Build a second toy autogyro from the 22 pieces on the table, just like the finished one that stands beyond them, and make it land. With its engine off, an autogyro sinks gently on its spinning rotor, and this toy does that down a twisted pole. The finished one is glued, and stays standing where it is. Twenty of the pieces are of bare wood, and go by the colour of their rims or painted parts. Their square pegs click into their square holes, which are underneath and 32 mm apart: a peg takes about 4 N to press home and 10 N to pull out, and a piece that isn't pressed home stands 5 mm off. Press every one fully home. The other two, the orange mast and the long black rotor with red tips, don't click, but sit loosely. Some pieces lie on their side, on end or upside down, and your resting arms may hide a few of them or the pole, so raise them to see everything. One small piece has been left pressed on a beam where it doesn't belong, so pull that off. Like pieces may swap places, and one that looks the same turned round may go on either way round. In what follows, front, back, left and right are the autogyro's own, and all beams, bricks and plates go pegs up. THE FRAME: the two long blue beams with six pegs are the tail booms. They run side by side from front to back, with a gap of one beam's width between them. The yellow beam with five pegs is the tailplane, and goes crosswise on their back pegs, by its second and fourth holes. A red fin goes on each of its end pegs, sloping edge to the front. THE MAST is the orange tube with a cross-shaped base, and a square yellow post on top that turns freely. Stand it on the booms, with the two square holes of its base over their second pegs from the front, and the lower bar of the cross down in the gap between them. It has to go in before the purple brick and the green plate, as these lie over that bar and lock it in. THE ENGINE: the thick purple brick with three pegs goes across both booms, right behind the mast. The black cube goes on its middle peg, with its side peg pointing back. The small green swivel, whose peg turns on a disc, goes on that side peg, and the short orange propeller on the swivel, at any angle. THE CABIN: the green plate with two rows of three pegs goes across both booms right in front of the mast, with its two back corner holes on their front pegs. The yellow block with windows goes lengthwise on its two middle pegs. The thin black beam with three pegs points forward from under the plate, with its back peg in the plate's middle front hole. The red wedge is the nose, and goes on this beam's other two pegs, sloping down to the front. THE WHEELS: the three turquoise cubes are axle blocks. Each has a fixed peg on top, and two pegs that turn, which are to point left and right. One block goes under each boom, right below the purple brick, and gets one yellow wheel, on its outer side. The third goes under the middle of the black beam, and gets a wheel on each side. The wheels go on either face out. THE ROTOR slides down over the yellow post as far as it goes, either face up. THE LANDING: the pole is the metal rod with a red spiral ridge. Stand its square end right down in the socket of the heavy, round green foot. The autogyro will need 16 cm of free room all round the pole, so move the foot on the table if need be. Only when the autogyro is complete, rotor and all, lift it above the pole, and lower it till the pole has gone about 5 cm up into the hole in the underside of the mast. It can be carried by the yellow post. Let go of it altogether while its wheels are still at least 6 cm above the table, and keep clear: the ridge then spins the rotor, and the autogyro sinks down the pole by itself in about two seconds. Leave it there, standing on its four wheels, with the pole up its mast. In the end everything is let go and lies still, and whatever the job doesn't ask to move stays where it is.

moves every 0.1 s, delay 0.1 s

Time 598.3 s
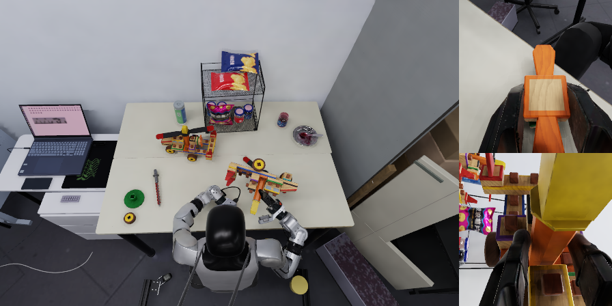C558 R534733349429475566500406465029e560759281 L515784333563552442432501427030e458748324

L500501497
hold
hold
hold
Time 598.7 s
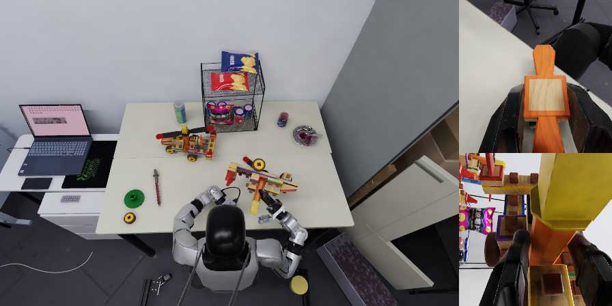C558 R534733349429475566500406465029e560759281 L515784333562552442431500427030e458748324

hold
L500490499
L499480499
L500472502497495494490
L502468507494489487490
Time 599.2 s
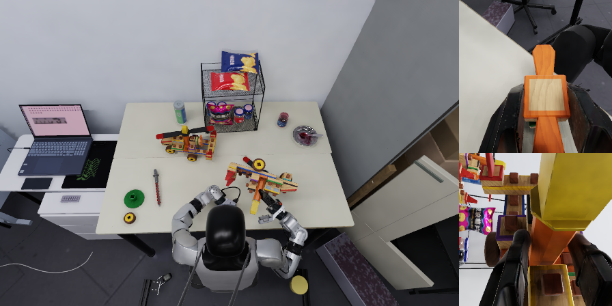C558 R534733349429475566500406465029e560759281 L514781332562552441431499427030e456748323

L502468509492485484490e479495496
L501470510492484484490e479494495
L501473509491484485490
L504473508491484484490
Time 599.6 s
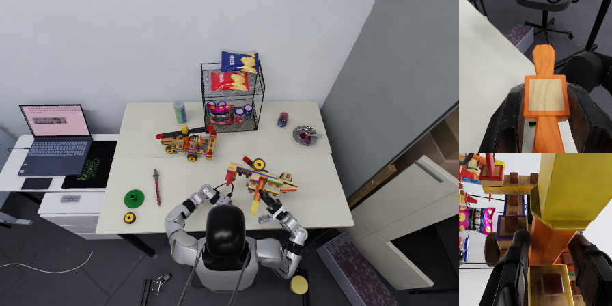C558 R534733349429475566500406465029e560759281 L513772334578537449445501417030e449747321

L500475510490483486490
L499475511490483486490
L499476511490483487490
L499477512489483487490
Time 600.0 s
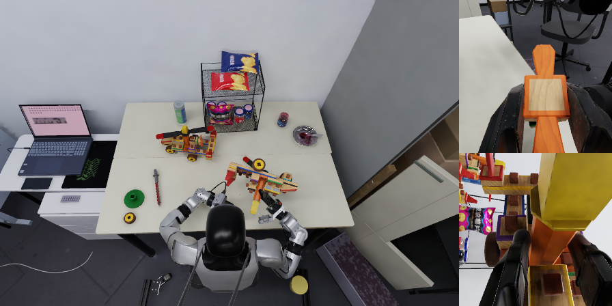C558 R534733349429475566500406465029e560759281 L513766336591518462462497408030e444748316

L498478512489484487490
L497479512488484487490
L496480512488484488490
L496480511487484488490
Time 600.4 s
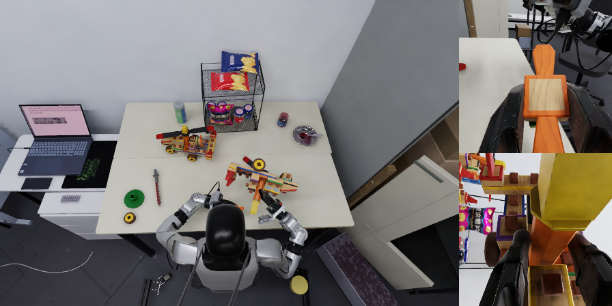C558 R534733349429475566500406465029e560759281 L513760339598500479480487403030e441751311

L496481511487485488490
L496481511486485488490
L496482511486486489490
L496482510486486489490
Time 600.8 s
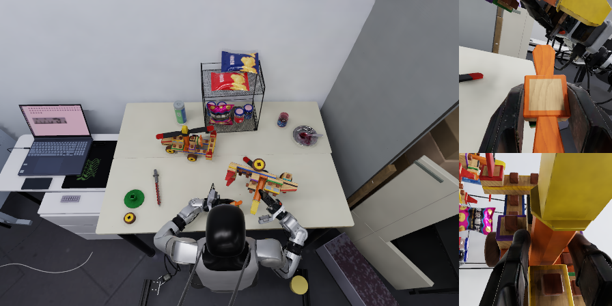C558 R534733349429475566500406465029e560759281 L512755342599485499495472404030e439753305

L495483510485487489490
L495483510484488489490
L495483510484488489490
L496483510483489489490
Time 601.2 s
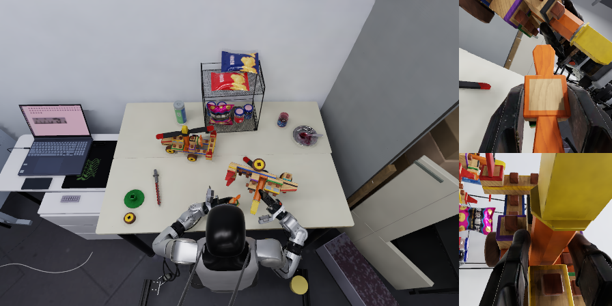C558 R534733349429475566500406465029e560759281 L511750345595475518505455411030e438754300

L496483510483489489490
L497482509482490489490
L497482509482491490490
L497482509481492490490
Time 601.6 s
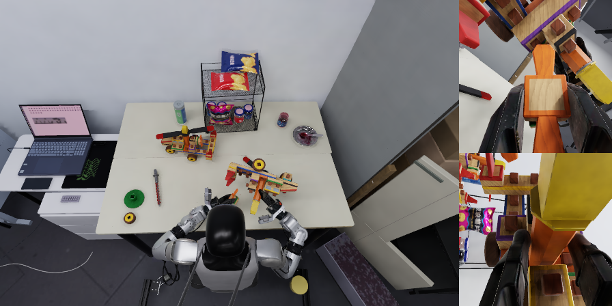C558 R534733349429475566500406465029e560759281 L510746349588470536509436423030e438755297

L498481509481493491490
L499481509480493491490
L501478509479495492490
L502477510478496492490
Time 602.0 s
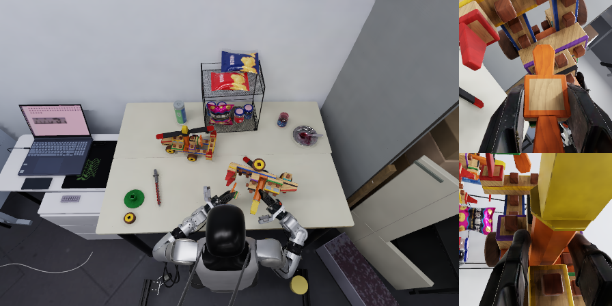C558 R534733349429475566500406465029e560759281 L510739352581471551508420441030e439756296

L510475508479500492490
L517473506480502492490
L512482503487502495490
L504493501494501498490
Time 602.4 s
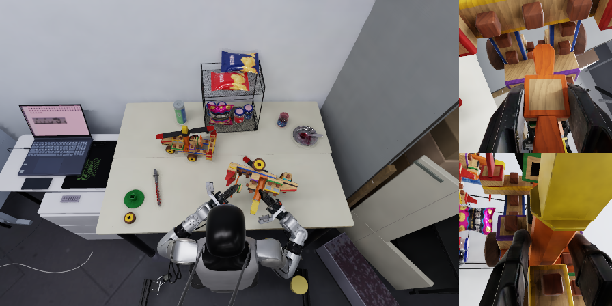C558 R534733349429475566500406465029e560759281 L513731355578477558501408462030e443757300

hold
hold
hold
L502500504498498498490
L504499507497497496490
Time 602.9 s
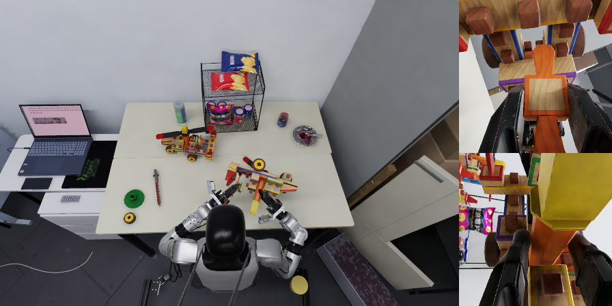C558 R534733349429475566500406465029e560759281 L514730355578478558500406465030e444758301

L504500508497496496490
L504502507497497498490
L504503508497497498490
L504502506498497499490e517508496
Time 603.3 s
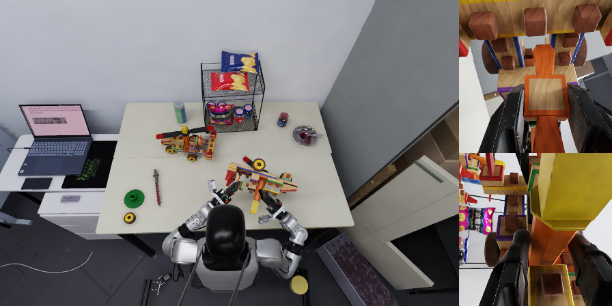C558 R534733349429475566500406465029e560759281 L515730358575477562496405469031e447759302

L503502505498498499490e517509494
L503502503
L504503502
L504503500
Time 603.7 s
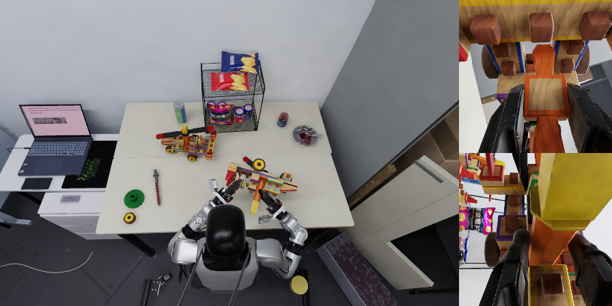C558 R534733349429475566500406465029e560759281 L516730359573476564494404471031e452761301

L504503500
L504502499
L503502499e507503497
L503501499e506503497
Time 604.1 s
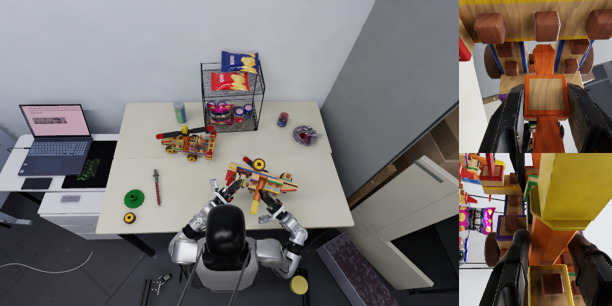C558 R534733349429475566500406465029e560759281 L517730360573477565495404471031e453762301

L502501500
L501502500
hold
hold
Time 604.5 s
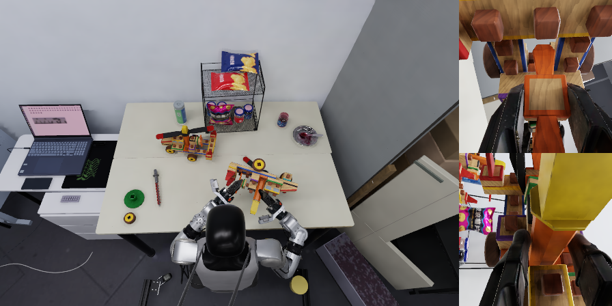C558 R534733349429475566500406465029e560759281 L517730360573477564495404471031e454762300

hold
hold
L502501499
L502501499
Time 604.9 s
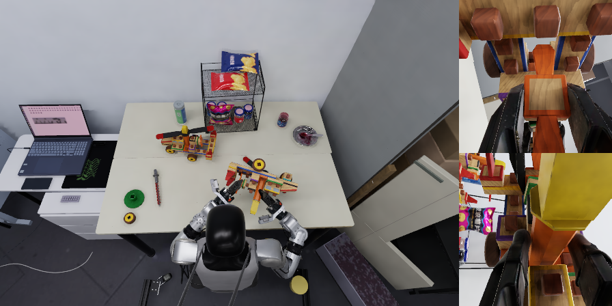C558 R534733349429475566500406465029e560759281 L517730360573477564496404471031e454762300

L502501499
L502501499e508503495
L502501499e509504494
hold
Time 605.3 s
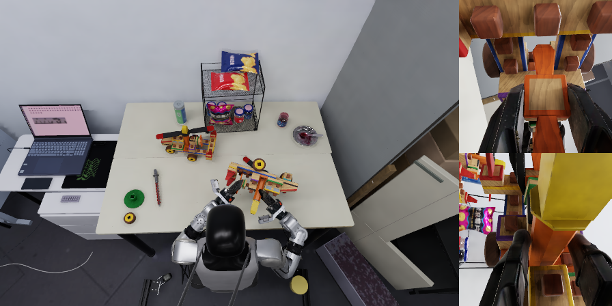C558 R534732349430475566500406465029e560759281 L518730360573477565495404471031e455763300

L501501500
L502501500
L502500500
L502499499
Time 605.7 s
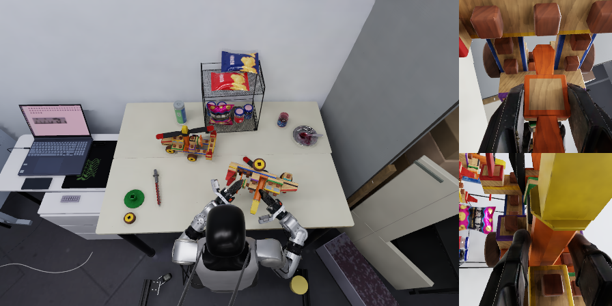C558 R534733349430475567500406465029e560759281 L518730360573477565495404471031e457763299

L501498498e508503496
L501498497e508503495
L501498496
L501499496
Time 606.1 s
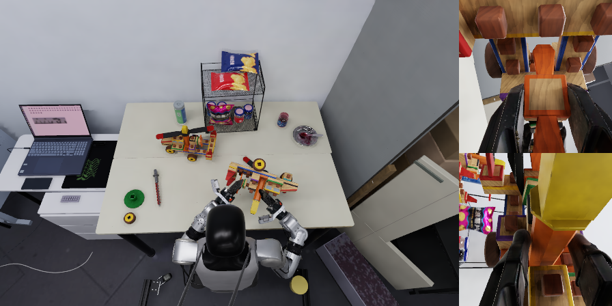C558 R534732349430475566500407465029e560759281 L518731360572477565495404472031e458764298

L502500497
L502500498
L503500498
L504500498e508502497
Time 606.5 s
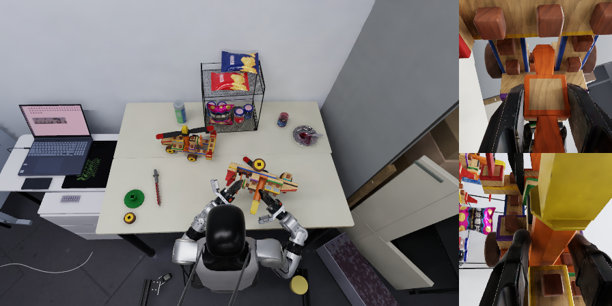C558 R534733349429475566500407465029e560759281 L518731360572477565496404471031e459764298

L505499498e510502497
L504499497
L504499497
L504499497
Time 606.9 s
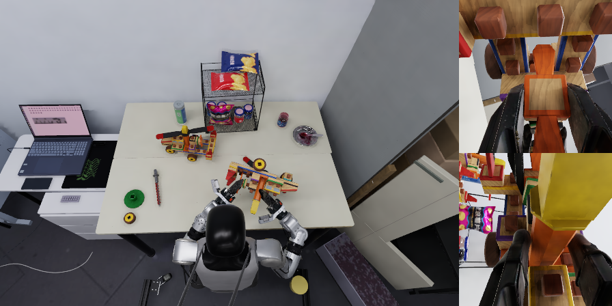C558 R534732349430475567500406465029e560759281 L518731360572477566496404471031e461764297

L504499497
L504499496
L503499497
L503499497
L502499498
L502499498
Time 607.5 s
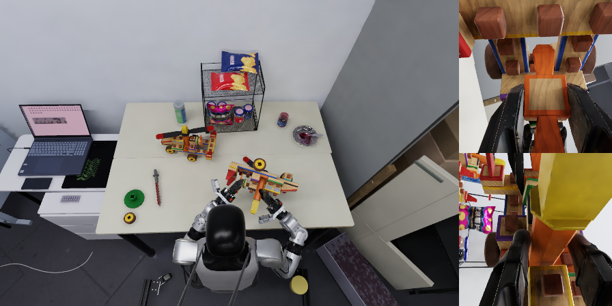C558 R534732349430475567500406465029e560759281 L518730360572477566496404471031e461764297

L502500498
L501500498
L501500498
L501500498
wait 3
L500500500
L499500501
L497500501
L496500502
L494500503
L493499503e502501498
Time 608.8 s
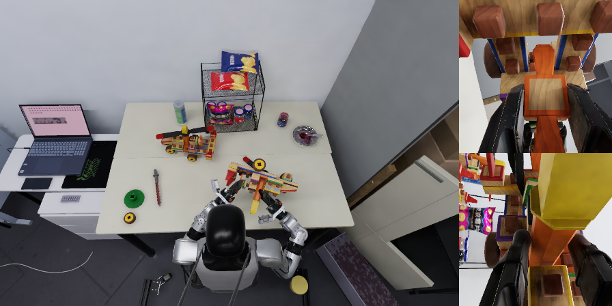C558 R534733349429475566500406465029e560759281 L518731360573477565496404471031e460764297

L493499504e503501498
L492499505
L489501501
R502500501 L486503497
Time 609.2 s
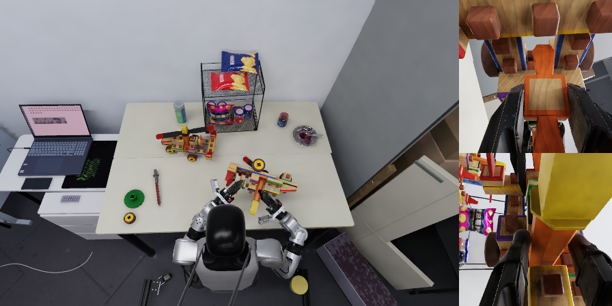C558 R533733349429475566500406465029e560759281 L517730359574477563496405470031e461765296

R502499501 L485503496499497499490
R502499501 L486500498500497499490
R502499501 L486499500500496498490
L486500501499496498490e501501490
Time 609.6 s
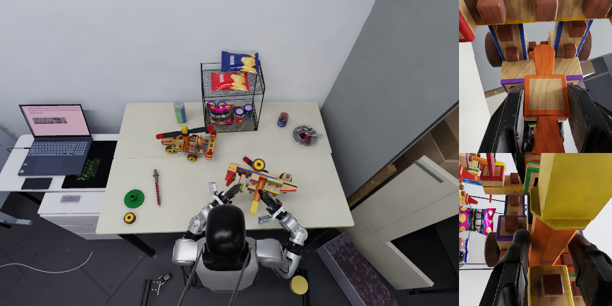C558 R534733349429475566500406465029e560759281 L516732355575477562496405470031e459765293

L487500502499496498490e503501491
L492499504499496499490
L496500504499496500490
L496501506499496500490
